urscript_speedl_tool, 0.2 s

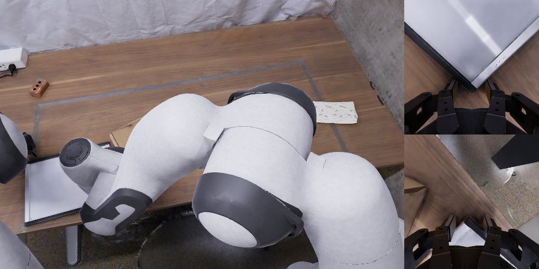R -265 875 271, -1 100 1, -50 0 -87, 42. L -571 874 393, 2 100 -1, -50 0 -87, 42. Camera 897, 0 87 49, 100 0 0

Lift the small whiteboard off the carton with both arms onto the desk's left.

speedl(in_tool([0.002, 0.002, 0.020, 0.02, -0.02, -0.01]), a=5) # right
rq_move(129) # right
speedl(in_tool([-0.001, -0.002, 0.016, 0.00, -0.04, 0.01]), a=5) # left
rq_move(130) # left
